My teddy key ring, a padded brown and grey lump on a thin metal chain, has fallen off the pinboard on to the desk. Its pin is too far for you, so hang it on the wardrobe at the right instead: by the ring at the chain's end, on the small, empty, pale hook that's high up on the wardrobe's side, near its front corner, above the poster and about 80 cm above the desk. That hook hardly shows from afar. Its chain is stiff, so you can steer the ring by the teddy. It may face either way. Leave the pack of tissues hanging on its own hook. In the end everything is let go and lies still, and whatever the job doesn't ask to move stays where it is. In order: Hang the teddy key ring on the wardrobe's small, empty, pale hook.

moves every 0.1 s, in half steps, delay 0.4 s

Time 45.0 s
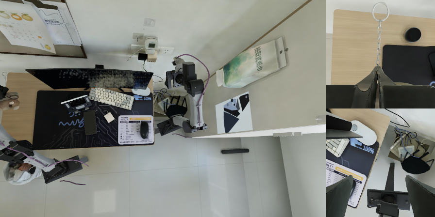C574 R569749344466580549592516537081 L345771329506564576599484506001

R458478441497496532500 L537422481518498493500
R455478433496496535500 L543420481519498491500
R466480444496496529500 L535434485516498494500
R467478444494496530500 L541434485518500493500
R467480446493494532500 L548434486518502493500
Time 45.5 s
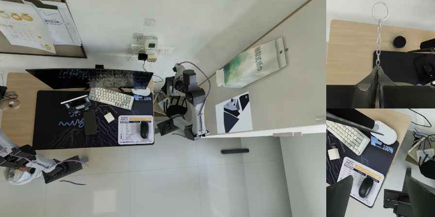C574 R562746332451572549587532538081 L351757326507555583598479506001

R463478440492492534500 L557428485519502491500
R470480448493494527500 L549438488516502494500
R471478451493494527500 L555438489517504492500
R470478452494494530500 L559440490517504492500
R468478449491492531500 L566436489517504490500
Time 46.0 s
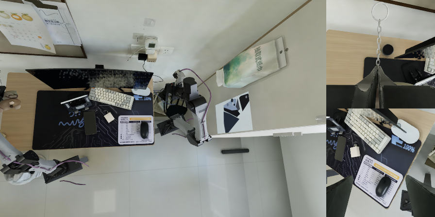C574 R556742322438563547578547540081 L356743323507544590597475504001

R475482457491494526500 L556448492515504491500
R476480459489494526500 L559446490515504491500
R475478461488492528500 L560446491517506490500
R473474458489490530500 L569442493518506488500
R479480463490490524500 L557454490513506490500
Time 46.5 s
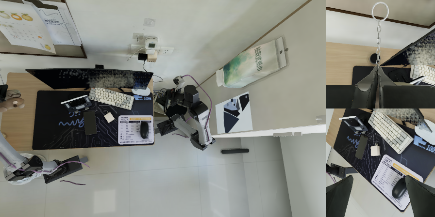C574 R550738314425551543567560544081 L367730322510532594596471499001

R479478463490490524500 L559452490513506490500
R475474467489490526500 L561452494517506490500
R472470464490488528500 L570448495518508488500
R482478471489492521500 L556460492514506488500
R482478471489492521500 L555458493514504488500
